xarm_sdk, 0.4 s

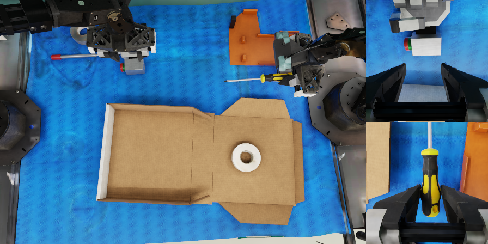R 90 -290 48, 4 32 -95, 100 0 4, 25. L 149 113 97, -1 1 -100, -4 -100 -1, 44. Camera -170 -7 771, 20 -1 -98, -6 -100 0
right.set_servo_cartesian([90.1, -289.6, 48.4, 177.8, -18.4, 90.6])
right.set_gripper_position(347)
left.set_servo_cartesian([148.5, 112.5, 97.1, -179.4, 0.8, -2.0])
left.set_gripper_position(600)

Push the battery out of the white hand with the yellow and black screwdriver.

right.set_servo_cartesian([86.5, -296.5, 40.7, 179.2, -16.4, 90.0])
right.set_gripper_position(0)
left.set_servo_cartesian([153.3, 108.5, 103.6, -180.4, -0.2, -51.8])
left.set_gripper_position(616)
